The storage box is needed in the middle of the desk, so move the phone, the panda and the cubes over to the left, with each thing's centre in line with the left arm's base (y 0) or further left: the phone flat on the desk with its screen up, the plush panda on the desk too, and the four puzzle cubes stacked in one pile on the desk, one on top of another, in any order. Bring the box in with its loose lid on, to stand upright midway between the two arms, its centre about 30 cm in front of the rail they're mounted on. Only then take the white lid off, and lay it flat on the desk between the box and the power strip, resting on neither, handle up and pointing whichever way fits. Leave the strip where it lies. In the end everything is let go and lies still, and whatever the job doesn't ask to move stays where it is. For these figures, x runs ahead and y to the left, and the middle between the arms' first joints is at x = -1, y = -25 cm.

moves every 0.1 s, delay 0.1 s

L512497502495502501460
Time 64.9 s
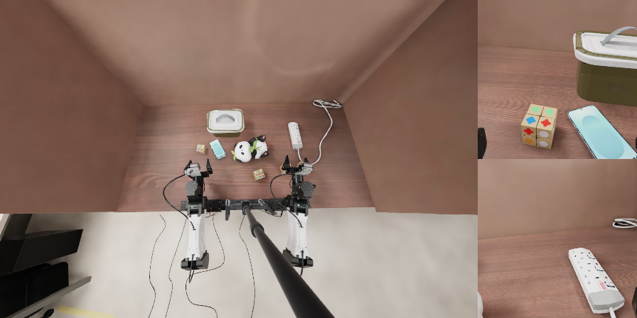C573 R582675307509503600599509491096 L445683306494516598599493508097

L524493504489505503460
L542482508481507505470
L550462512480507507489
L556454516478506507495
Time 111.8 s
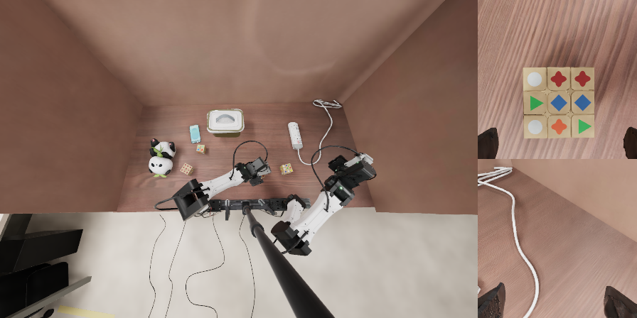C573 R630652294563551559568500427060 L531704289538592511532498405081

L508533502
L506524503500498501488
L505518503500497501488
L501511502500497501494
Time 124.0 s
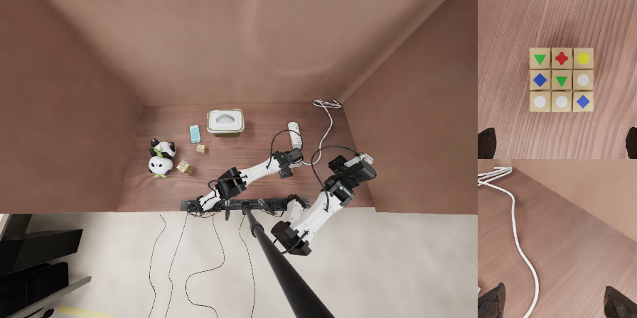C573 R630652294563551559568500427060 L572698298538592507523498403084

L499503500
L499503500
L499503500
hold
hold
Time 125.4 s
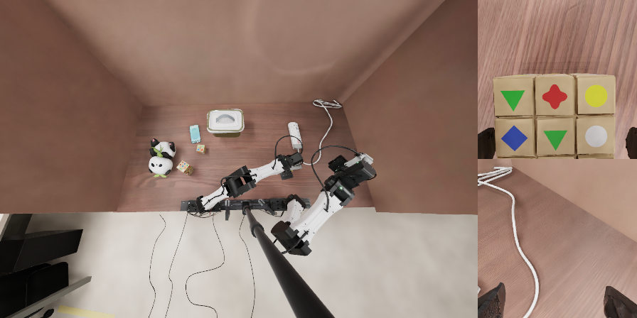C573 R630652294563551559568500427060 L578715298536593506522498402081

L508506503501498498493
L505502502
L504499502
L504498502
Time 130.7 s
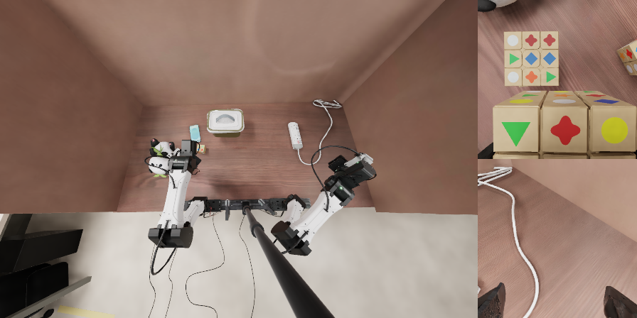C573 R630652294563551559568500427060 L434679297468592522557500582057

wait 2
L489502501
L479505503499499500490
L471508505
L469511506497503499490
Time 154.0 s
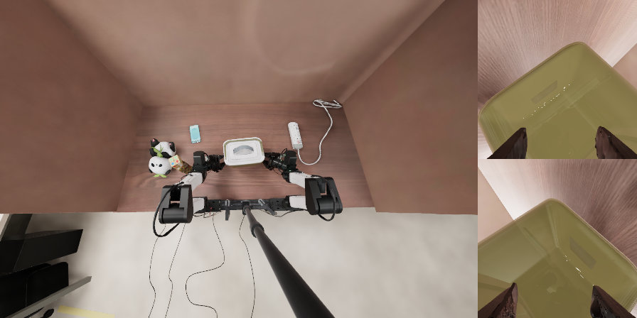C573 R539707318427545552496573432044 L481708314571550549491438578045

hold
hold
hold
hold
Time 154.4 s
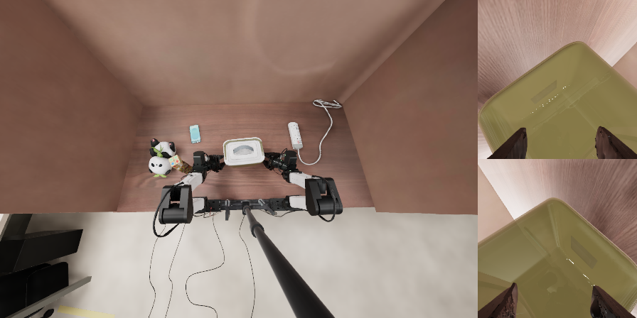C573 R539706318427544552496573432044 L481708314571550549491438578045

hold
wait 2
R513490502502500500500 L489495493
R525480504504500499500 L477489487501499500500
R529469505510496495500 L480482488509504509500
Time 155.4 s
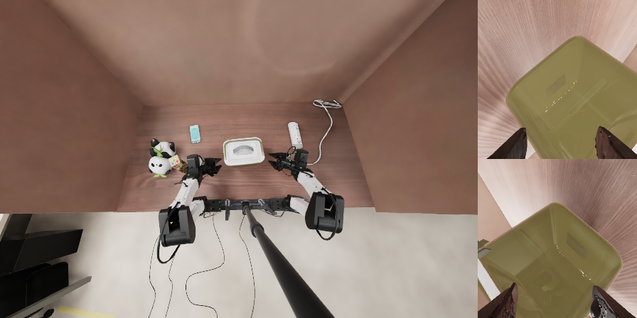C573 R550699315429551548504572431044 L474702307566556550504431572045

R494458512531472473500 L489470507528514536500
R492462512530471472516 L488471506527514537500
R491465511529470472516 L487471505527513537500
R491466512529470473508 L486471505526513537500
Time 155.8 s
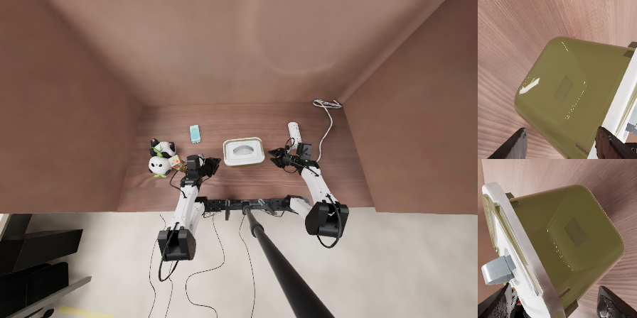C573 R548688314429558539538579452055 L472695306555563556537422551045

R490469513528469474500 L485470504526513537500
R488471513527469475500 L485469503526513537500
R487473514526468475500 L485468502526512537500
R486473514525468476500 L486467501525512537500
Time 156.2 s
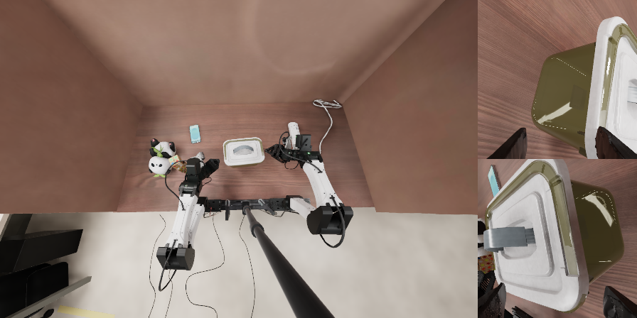C573 R544678315432566531566574486059 L469689304542564565568431524045

R485473515525467477500 L485466500525512537500
R484474514524466478500 L485466500525512537500
R482475515523466479500 L485466499525512537500
R481476515523465480500 L486467498523511536500
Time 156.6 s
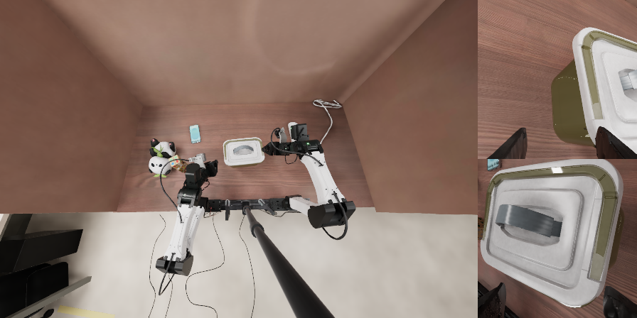C573 R539669317437575523578558524059 L466681302531557576589454498045

R480478515523465480500 L487469497521510535500
R480479514522465481500 L489472498519509530500
R480480514521464482500 L490473498516507526500
R480482514521464483500 L493480499511505518500
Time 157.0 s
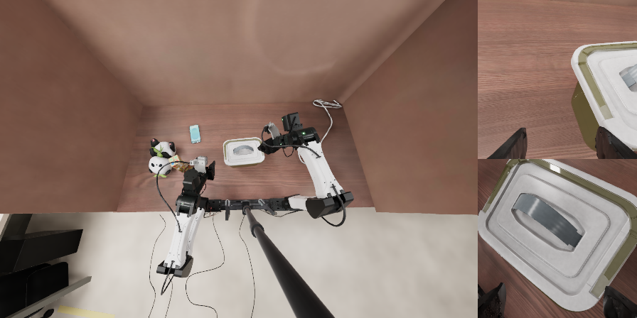C573 R532662318445582515571537560059 L463674301524548584597485481045

R480484514521463483500 L495486500506502512500
R480486513520463484500 L497489501503501507500
R480488513519462485500 L497490501502500504500
R481492513519462485500 L498490501502500503500
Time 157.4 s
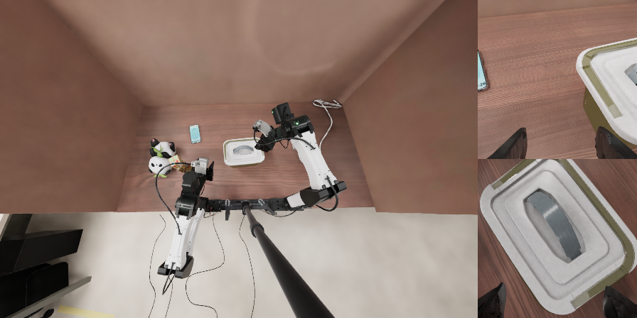C573 R526656320453588510547516587059 L462672301522546586597497477045

R481495512519461486500 L498489501
R483502511517462486500 L498490501
R485508510516462487500 L499493501
R486521509508473488500
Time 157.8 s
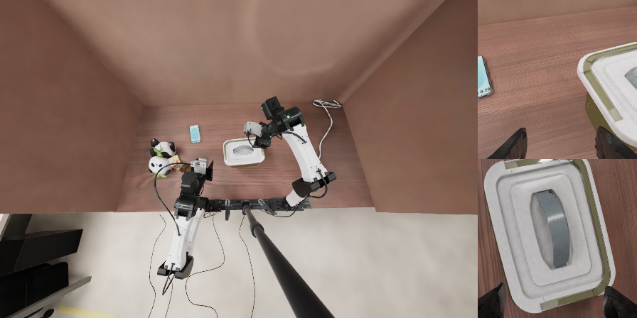C573 R521654322461592507512497599059 L462670301521544587597499476045

R487531507501484489500
R490524506499492493500
R493515505500496495500
R495508504501498497500
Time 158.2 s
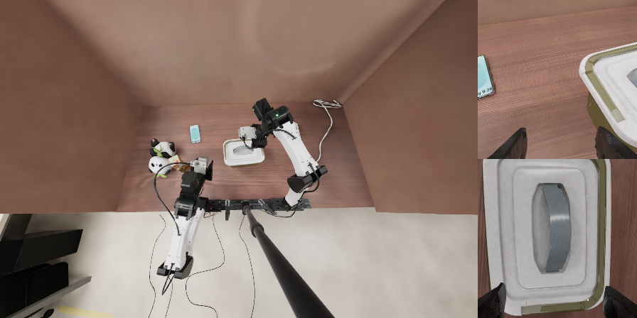C573 R518660323468595503494495600059 L461670301521545587597500477045

R495507503
R495507503
R494507503
R495507502
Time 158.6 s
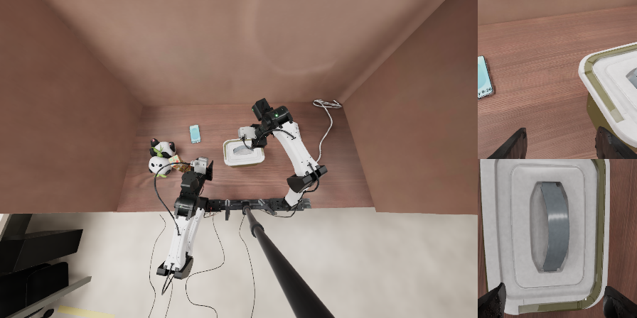C573 R518660323469595504493494600059 L462670301521545587597500477045

R497506502
R499502502
hold
hold
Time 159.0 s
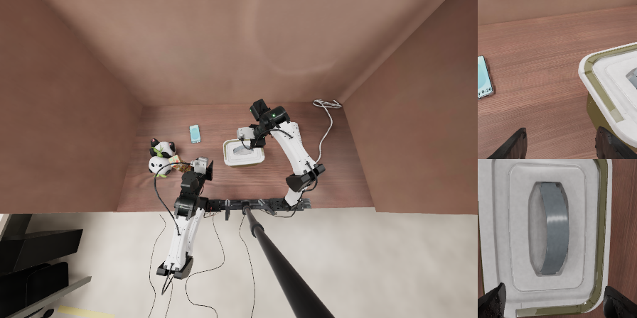C573 R517662323470595503492494600059 L462670301521545587597500477045

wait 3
R495510500497499499500
R490521501495499497500
R485537501493498496500
R482546501492498495500
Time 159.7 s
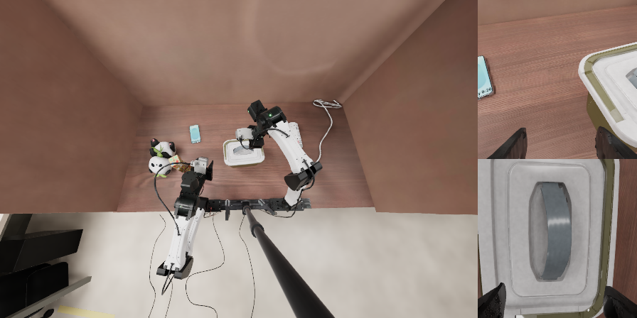C573 R515666324472596500491497600059 L462670301521545587597500477045

R488542497494499496500
R492535496496501497500
R497524495
R498518496
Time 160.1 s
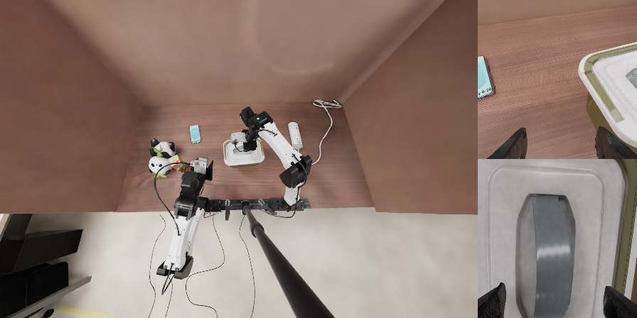C573 R509679325475597495488502599059 L462670301521545587597500477045

R498510498500502500484
R499504500500502500484
R500500499500502500492
hold
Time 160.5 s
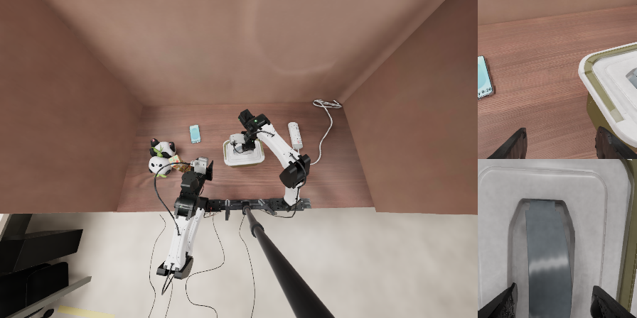C573 R508683325475597496488501599044 L462670301521545587597500477045

R501500498
R501500498
R501500498
R502500498
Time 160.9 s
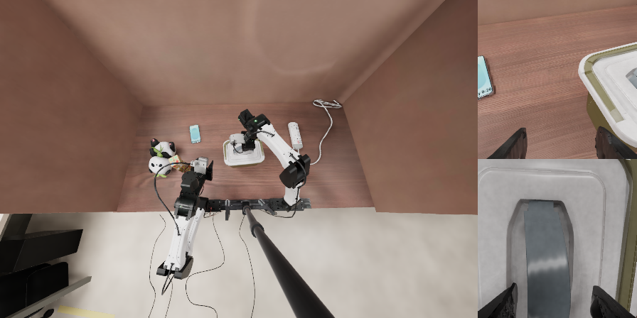C573 R508683325475597496489501599044 L462670301521545587597500477045

R502499499
R501498499
R501497499
R501496500
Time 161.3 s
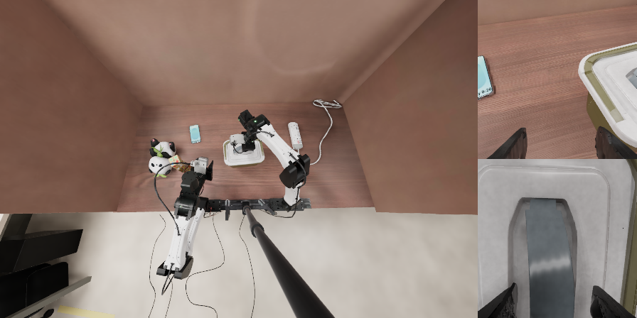C573 R508684325475597495490503599044 L462670301521545587597500477045

R500496500
R500496500
R500496500
R500496500
R500497500
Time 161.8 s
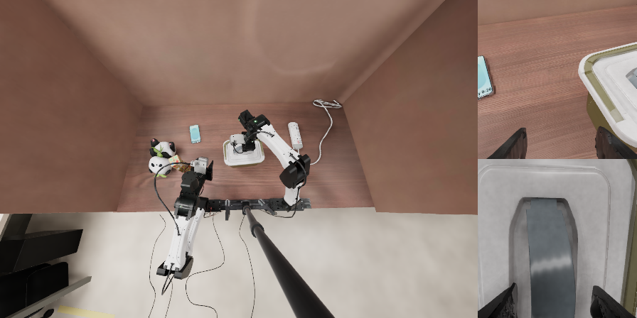C573 R508683324475597495490502599044 L462670301521545587597500477045

hold
hold
hold
R500500500500499500463
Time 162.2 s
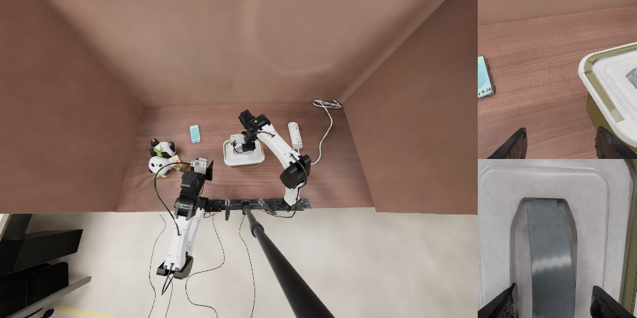C573 R508683324475597496490502599044 L462670301521545587597500477045

R500500500500499500463
R500500500500500500483
R500500500500500500482
R500500500500500500482
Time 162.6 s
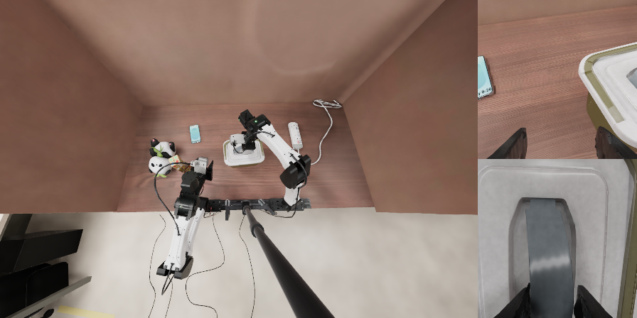C573 R508683324475597496490502599025 L462670301521545587597500477045

R499486501
R499473502
R502456506502510502490
R507453508504520503490
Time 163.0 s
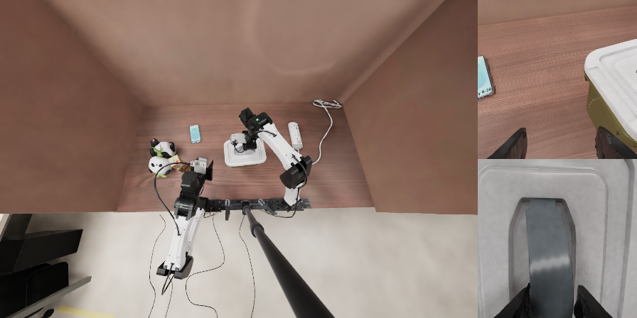C573 R509676323475597496490502600025 L462670301521545587597500477045

R523465502500530501490
R536469497500537500490
R550469495501541501490
R559475493500542501490
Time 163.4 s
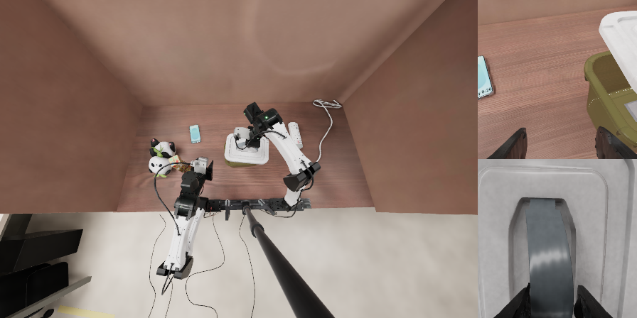C573 R516664322474597504516500599025 L462670301521545587597500477045

R561481497500543501490
R560486502500542501490
R558488510500542501490
R557488516500542501490
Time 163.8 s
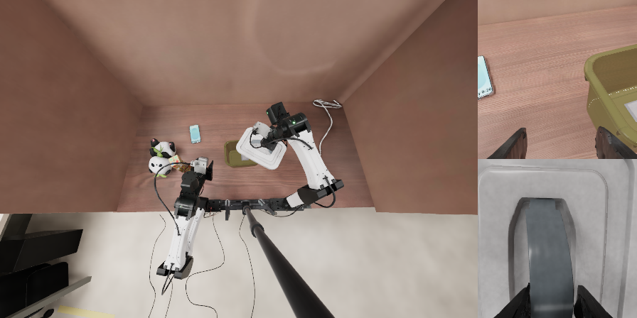C573 R535656320477596516555499584025 L462670301521545587597500477045

R555488524500541501490
R553487529500541501490
R550488540502541502490
R549496548502541502490
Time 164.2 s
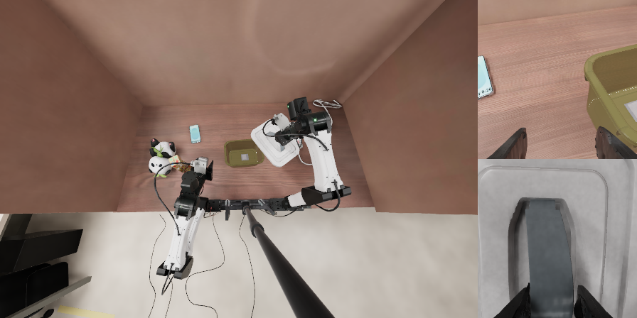C573 R553651326484595527584499554025 L462670301521545587597500477045

R543525545498537501490
R538547540497533501490
R528563526494525500490
R523573515491519500490
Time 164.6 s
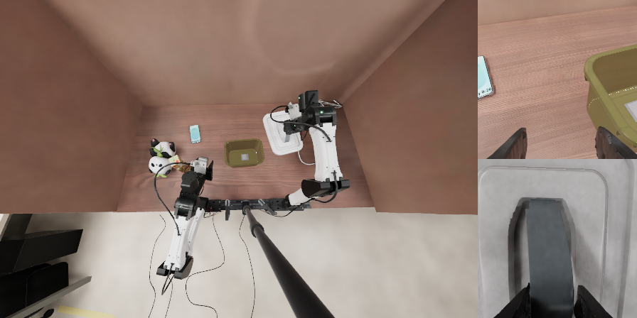C573 R565656340492594534598500522025 L462670301521545587597500477045

R517573509492513500490
R514572506493511500490
R512572502494508499490
R510572500494507499490
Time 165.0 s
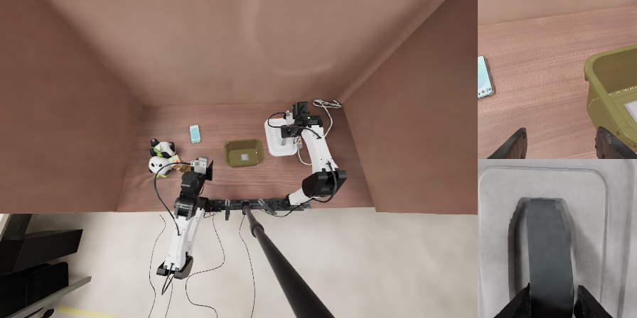C573 R569678344495595531599501510025 L462670301521545587597500477045

R510573498493505499490
R509574497493504499490
R509564496493504499490
R508552494493503499490
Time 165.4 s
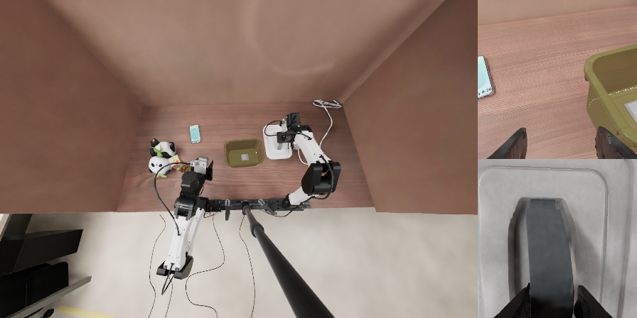C573 R569698345496595530600502508025 L462670301521545587597500477045

R508537496495503499490
R508529497496503499490
R508523497496503499490
R507518497496503499490
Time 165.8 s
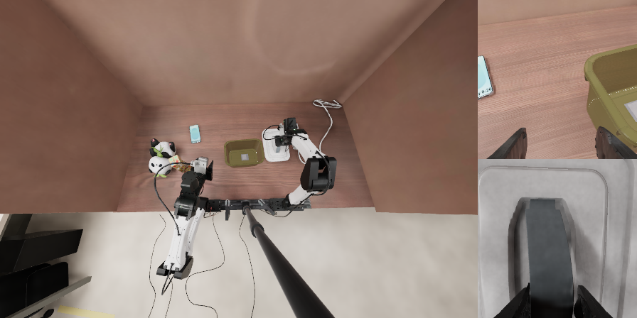C573 R570707344496596528600502507025 L462670301521545587597500477045

R507515498496503499490
R507514498496503499490
R507514498496503499490
R507514498496503499490
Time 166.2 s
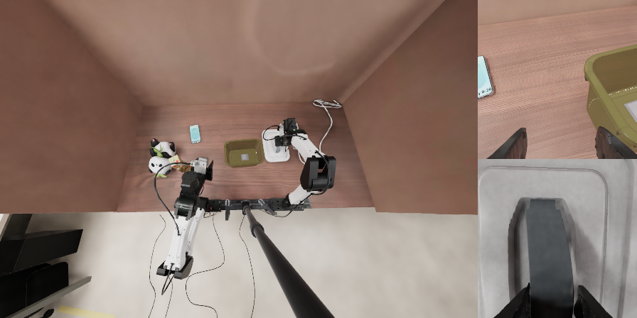C573 R570708344496596527600502507025 L462670301521545587597500477045

R507510499497502499490
R504505500
R502502500
hold
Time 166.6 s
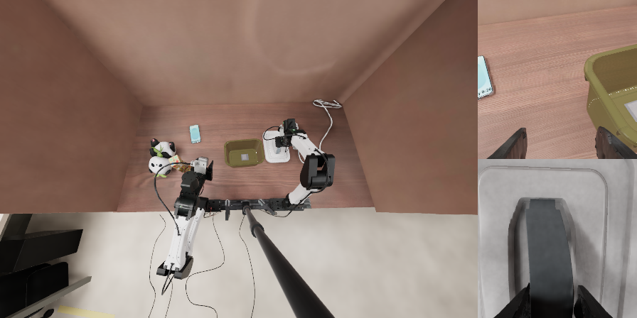C573 R571711343498597525600501505025 L462670301521545587597500477045

hold
hold
R500501500500500500533
R500501500500500500533
R500501500500500500523
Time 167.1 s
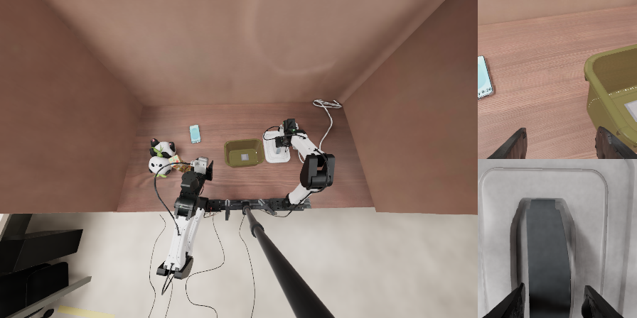C573 R571711343498597525600501505045 L462670301521545587597500477045

hold
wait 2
R499480503502500500500
R499460505503500500500
R501444496514500501500
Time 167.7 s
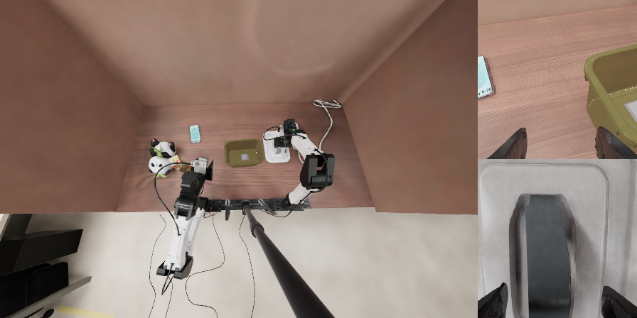C573 R572711342498598522600501505057 L462670301521545587597500477045

R503432490528499502500
R508428469536499502513
R511435453536499502513
R511444447533498501506
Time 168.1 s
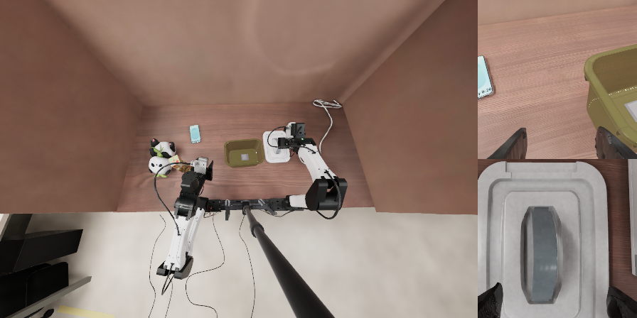C573 R574692336498587550600500502066 L462670301521545587597500477045

R510448447532497501500
R506458458527496501500
R503468467521495500500
R497484482511494500500
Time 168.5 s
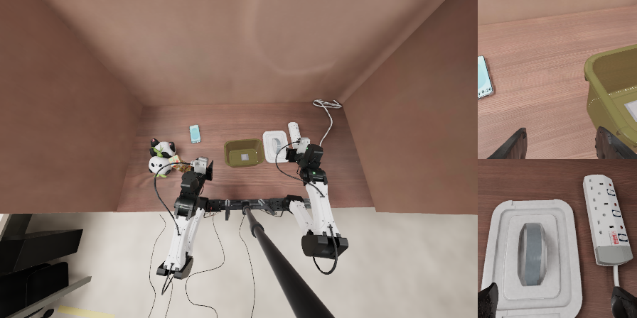C573 R580675320500564577600501499069 L462670301521545587597500477045

R494494491505494500500
R493499497502494500500
R494501497501496500500
R495500498501496499500
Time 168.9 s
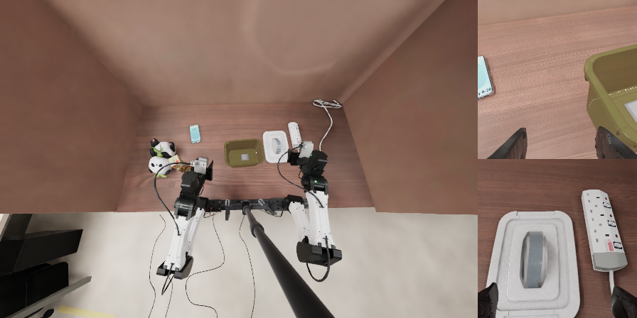C573 R580672317498558581600501501069 L462670301521545587597500477045

R495499498501497499500
R496499499501497499500
R497499499
R498499499
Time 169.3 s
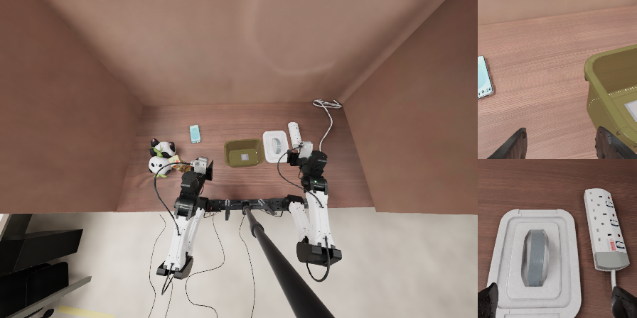C573 R580673316497558581600501503069 L462670301521545587597500477045

hold
hold
hold
hold
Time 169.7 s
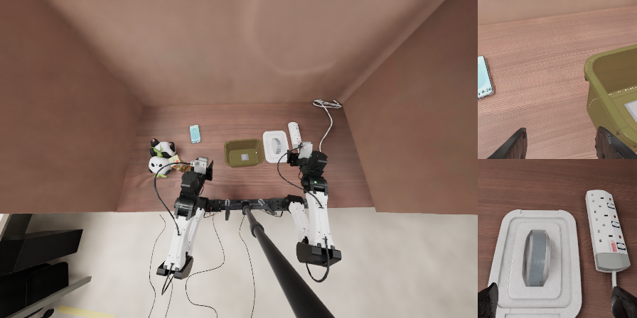C573 R579673316496558581600500504069 L462670301521545587597500477045

hold
hold
hold
hold
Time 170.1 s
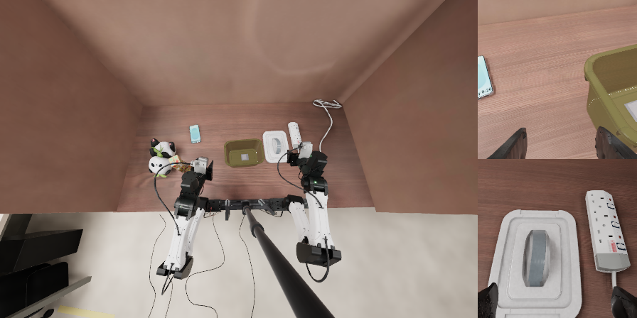C573 R579672316496558581600500504069 L462670301521545587597500477045

hold
hold
hold
hold
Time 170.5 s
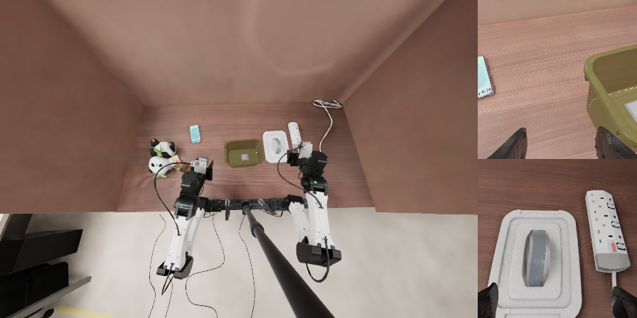C573 R579672316496558581600500504069 L462670301521545587597500477045

hold
hold
